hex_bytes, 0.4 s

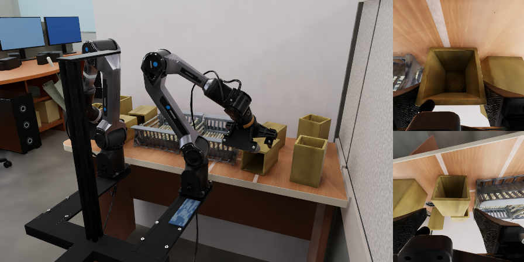R 197 395 928, 36 75 56, -84 0 54, 100. L -344 450 1188, 29 63 72, -93 1 37, 91. Camera 515, 0 36 93, 100 0 0

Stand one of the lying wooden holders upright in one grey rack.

8008008008008008000007468067738037F57FB7FB
